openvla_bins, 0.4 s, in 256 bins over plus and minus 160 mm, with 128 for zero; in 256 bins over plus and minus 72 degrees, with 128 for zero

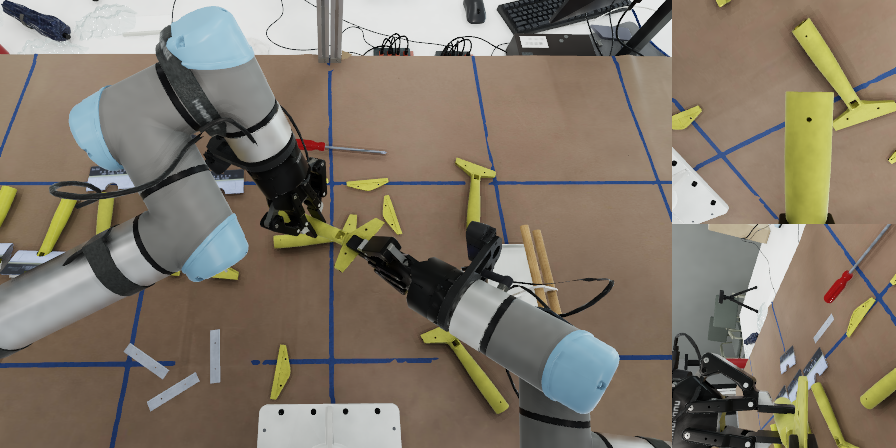R 32 32 549, -71 -38 59, 34 55 76, 8. L -35 1 582, 31 58 75, 51 -77 38, 24. Camera 779, 2 -37 -93

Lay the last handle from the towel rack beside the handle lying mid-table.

140 134 119 128 129 127 98 127 128 129 128 128 128 0
